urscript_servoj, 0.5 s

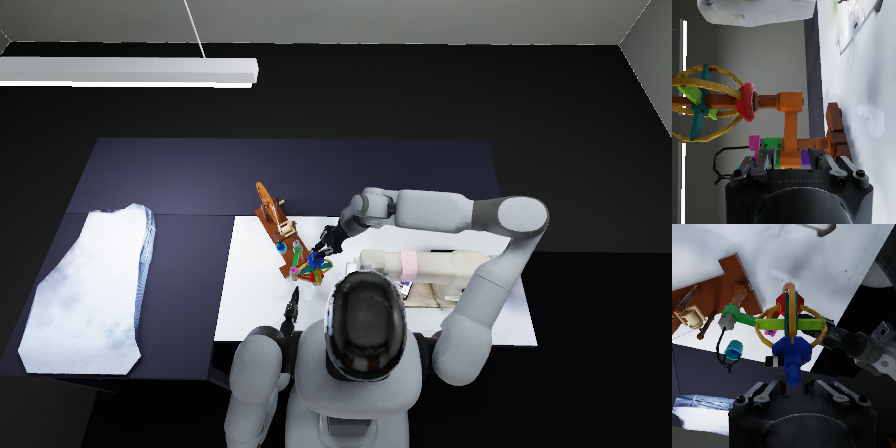R joints 54 65 -83 110 -98 30 35, 335 117 351, -11 55 -83, -96 -26 -4, 19. L joints -57 78 153 -108 86 2 -37, 301 193 114, 98 -19 1, 2 4 -100, 40. Camera -170 42 1427, 50 1 -87, 1 -100 0
servoj([0.9419, 1.1272, -1.4466, 1.9184, -1.7125, 0.5287, 0.6022]) # right
rq_move(208) # right
servoj([-1.0015, 1.3624, 2.6710, -1.8773, 1.5059, 0.0363, -0.6544]) # left
rq_move(156) # left

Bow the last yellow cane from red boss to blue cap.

servoj([1.0367, 1.1369, -1.4234, 2.1976, -0.8416, 0.5280, -0.3725]) # right
rq_move(255) # right
rq_move(154) # left
